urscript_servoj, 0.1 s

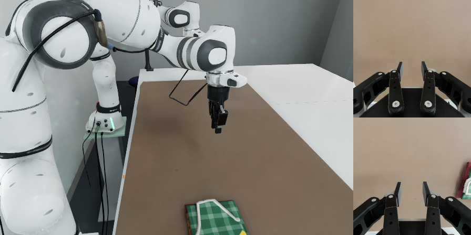R joints 29 6 3 -110 -7 113 31, 494 -115 157, 1 -10 -99, 7 -99 10, 39. L joints 2 -13 6 -125 1 113 13, 478 516 201, 0 0 -100, -3 -100 0, 41. Camera 297 -800 595, 7 87 -49, 100 -8 0
servoj([0.5054, 0.1108, 0.0450, -1.9185, -0.1167, 1.9755, 0.5446]) # right
rq_move(141) # right
servoj([0.0399, -0.2250, 0.1090, -2.1794, 0.0193, 1.9768, 0.2266]) # left
rq_move(137) # left

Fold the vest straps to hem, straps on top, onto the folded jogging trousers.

servoj([0.4926, 0.1316, 0.0460, -1.8892, -0.0355, 2.0079, 0.4899]) # right
rq_move(140) # right
rq_move(138) # left
